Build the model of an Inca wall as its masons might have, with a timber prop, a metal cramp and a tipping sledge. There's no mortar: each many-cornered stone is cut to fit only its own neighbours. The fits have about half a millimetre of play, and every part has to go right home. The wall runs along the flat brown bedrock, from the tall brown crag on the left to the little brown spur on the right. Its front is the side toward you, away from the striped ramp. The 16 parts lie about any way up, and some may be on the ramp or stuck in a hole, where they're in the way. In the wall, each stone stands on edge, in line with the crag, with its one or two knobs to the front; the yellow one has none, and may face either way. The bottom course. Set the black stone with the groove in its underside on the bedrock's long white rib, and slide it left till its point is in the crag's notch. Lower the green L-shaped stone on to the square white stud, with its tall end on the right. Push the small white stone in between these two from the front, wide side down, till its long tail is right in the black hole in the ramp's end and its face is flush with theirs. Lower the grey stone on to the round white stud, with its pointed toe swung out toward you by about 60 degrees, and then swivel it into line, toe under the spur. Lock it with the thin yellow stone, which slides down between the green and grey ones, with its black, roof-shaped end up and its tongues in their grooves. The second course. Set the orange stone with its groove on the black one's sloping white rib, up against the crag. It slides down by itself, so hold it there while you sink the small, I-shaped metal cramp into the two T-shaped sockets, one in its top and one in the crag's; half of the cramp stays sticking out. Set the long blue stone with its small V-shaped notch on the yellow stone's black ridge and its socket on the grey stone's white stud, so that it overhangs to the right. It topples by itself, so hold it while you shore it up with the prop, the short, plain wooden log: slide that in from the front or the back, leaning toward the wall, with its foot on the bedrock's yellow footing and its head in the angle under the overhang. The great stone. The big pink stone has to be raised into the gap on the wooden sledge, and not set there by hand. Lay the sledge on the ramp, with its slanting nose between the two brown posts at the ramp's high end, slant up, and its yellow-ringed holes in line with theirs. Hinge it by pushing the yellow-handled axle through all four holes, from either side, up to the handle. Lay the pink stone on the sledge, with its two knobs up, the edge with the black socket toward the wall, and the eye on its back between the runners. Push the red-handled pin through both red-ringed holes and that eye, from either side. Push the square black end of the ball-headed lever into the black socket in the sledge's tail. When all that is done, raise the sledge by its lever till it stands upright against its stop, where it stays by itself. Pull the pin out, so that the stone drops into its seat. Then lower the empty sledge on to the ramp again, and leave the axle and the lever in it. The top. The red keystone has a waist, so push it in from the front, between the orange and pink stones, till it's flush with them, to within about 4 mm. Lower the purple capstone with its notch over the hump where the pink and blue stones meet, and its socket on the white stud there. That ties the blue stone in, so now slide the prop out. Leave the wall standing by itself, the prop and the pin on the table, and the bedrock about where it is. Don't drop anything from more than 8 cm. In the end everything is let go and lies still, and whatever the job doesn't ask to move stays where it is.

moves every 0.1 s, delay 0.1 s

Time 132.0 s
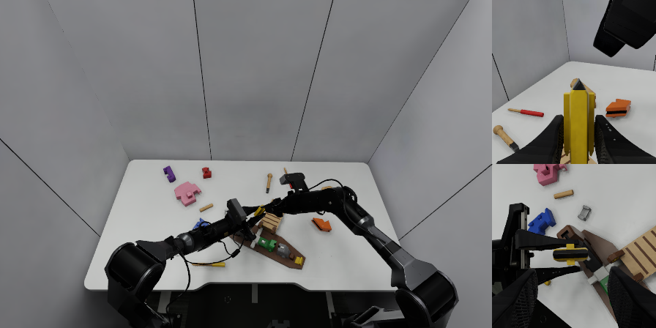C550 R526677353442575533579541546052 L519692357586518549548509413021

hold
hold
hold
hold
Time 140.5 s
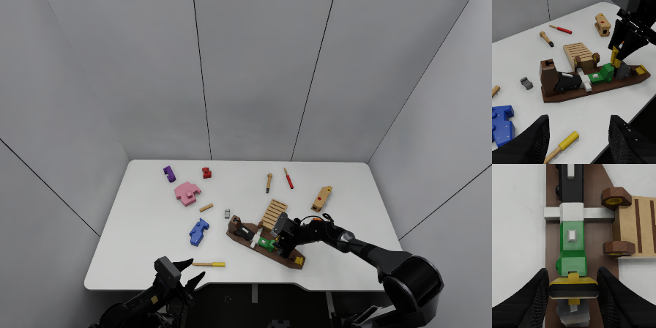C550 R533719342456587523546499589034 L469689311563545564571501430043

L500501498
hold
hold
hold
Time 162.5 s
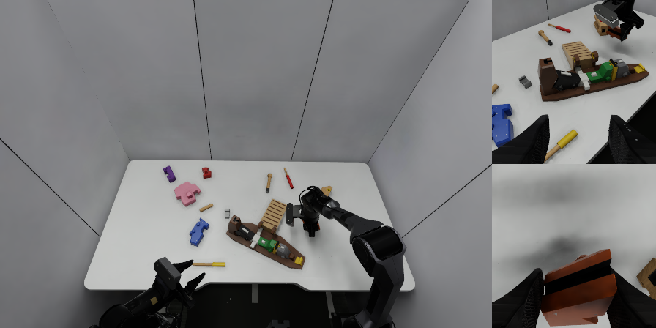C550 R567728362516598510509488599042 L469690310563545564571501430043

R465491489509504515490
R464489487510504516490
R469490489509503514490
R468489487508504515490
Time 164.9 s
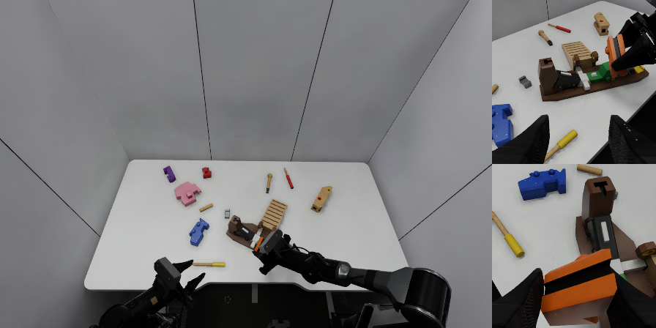C550 R516710333441563549563499577042 L469690310563545564571501430044

R483533499496522515490
R491535499500523513490
R498533499502522511490
R502522501504517508490
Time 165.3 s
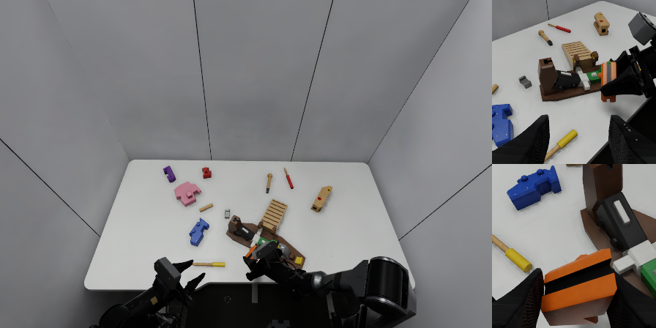C550 R508723330444558560579515559042 L469690310563545564571501430044

R505518502504512506490
R506516502505508504490
R506516501505506503490
R506514501504505502490
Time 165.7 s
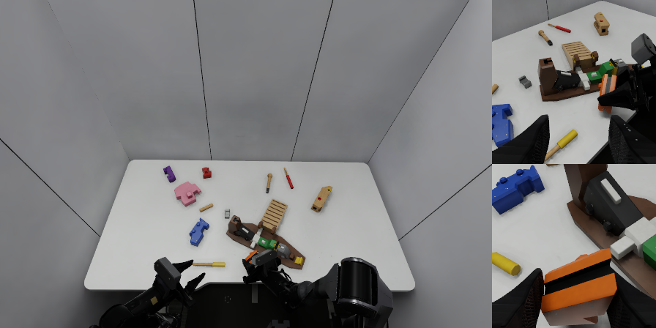C550 R508730330449553568585518549042 L469690310563545564571501430044

R505511501504504502490
R505507501503503501490
R504506501503502501490
R504507501
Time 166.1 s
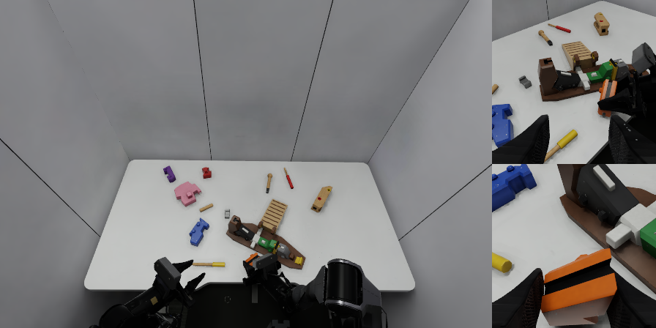C550 R509733330451551571587519546042 L469690310563545564571501430044

R503508501
R503509501
R502506501
R501503500
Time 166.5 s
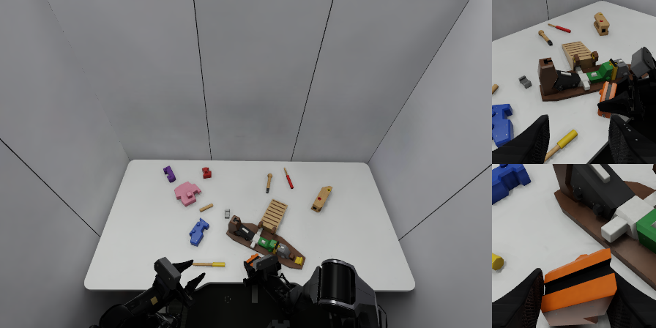C550 R510736330452551572587519545042 L469690310563545564571501430044

R501503499
R502503499
R502503499
R502503499
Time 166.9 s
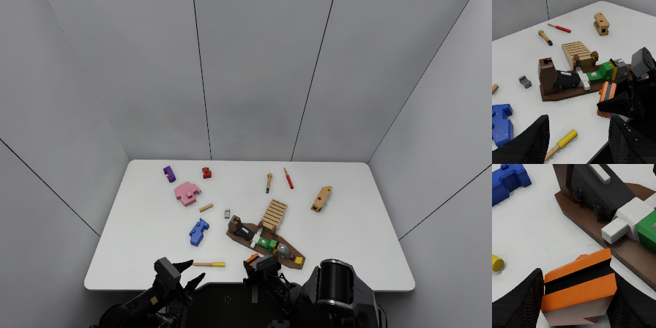C550 R509736330452550572587519545042 L469690310563545564571501430044

R502503499
R502503499
R502503499
R502503499
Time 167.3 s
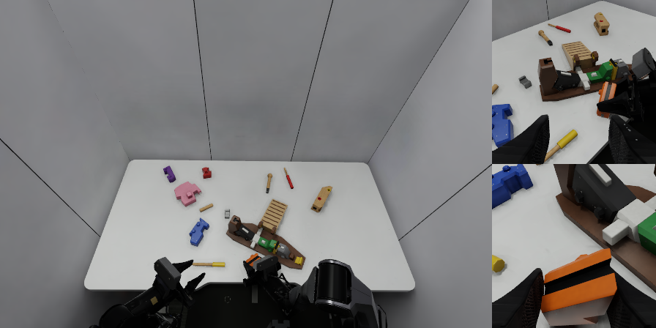C550 R509735330451548573587518546042 L469690310563545564571501430044

R502503499
R502503499
R502502499
R501502500
hold
hold
R501502499
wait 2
R500501500499500499523 L500500500500500499511
R500501500499500499523 L500500500500500499511
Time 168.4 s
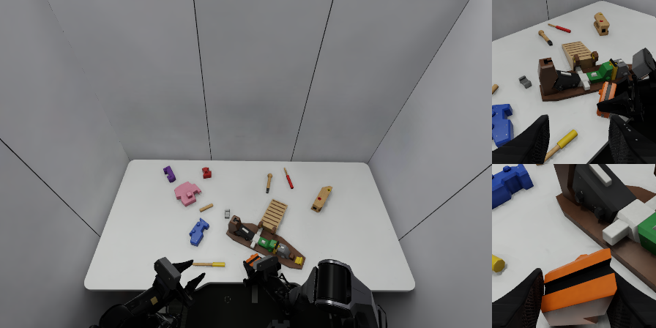C550 R509735330451548573587518546042 L469690310563545564571501430044

R500502500499500500519 L500500500500500500506
R498496501
R497493502502500502500
R497493502502500502500
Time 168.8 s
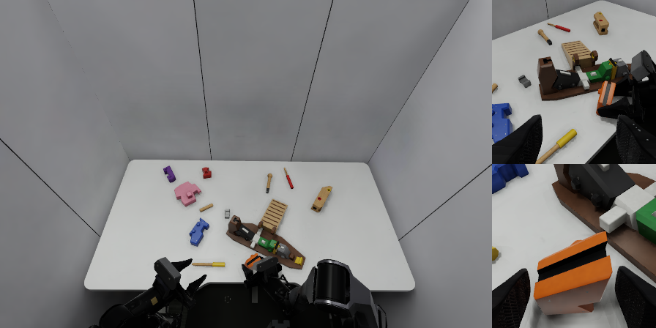C550 R510738329452552571587517546063 L469690310563545563571500429055

R498493503
R504488493 L504499500495503504500
R511483483 L508500500490507508500
R517477476500500502500 L510500500488508511500
R522473475499501502500 L510501500487508513500
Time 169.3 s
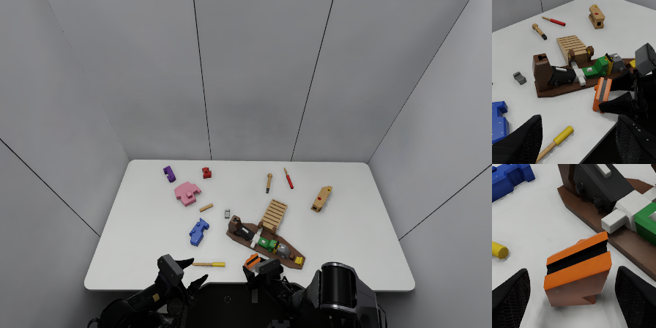C550 R512734326451550571586518547063 L471689310563551558568500427055

R519476480 L508503501489506511500
R518474488496500505500 L509503502489506511500
R517470495494499508500 L510504503489506512500
R515468498493498509500 L510503504490505512500
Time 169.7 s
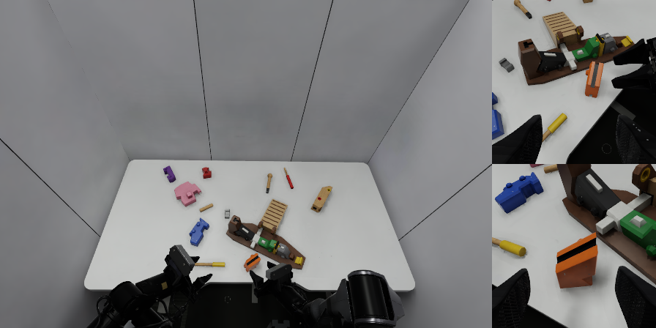C550 R517724320448547571585524546063 L474690311560565547562499422055

R516467499494497509500 L512505506490505512500
R518467498494495509500 L513506508490504513500
R516472497495495508500 L512506507491504512500
R516472495497493507500 L515509509490504513500
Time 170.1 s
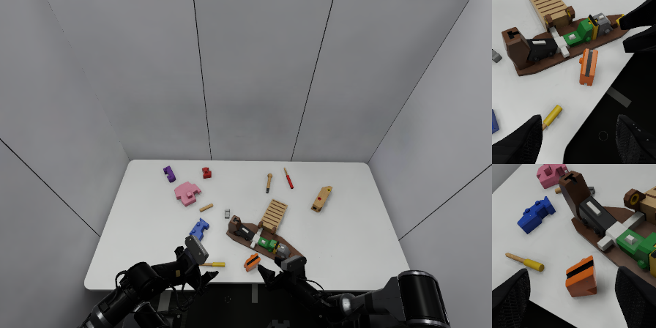C550 R523711320440544567580538546063 L478691313553576536558498419055

R517470494498492506500 L518512512489504515500
R515476494499492504500 L516511510491504513500
R516477492501491501500 L519515511491504514500
R520475492503490498500 L523520513490504516500
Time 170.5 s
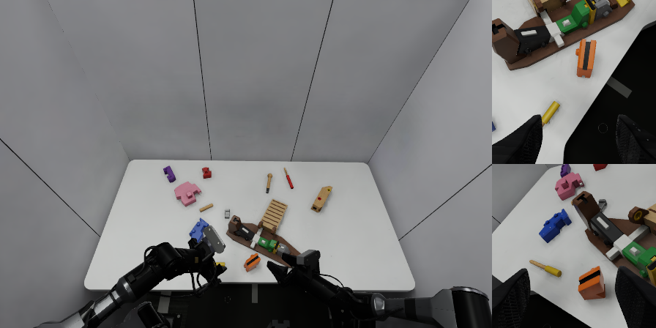C550 R528701319432539562573547550063 L484694317543586526554498416055

R515482493503492497500 L518516511492503513500
R517482494507494495500 L518520510493503513500
R521475498511496496500 L519525510492503515500
R520475500511497496500 L518523509493503513500
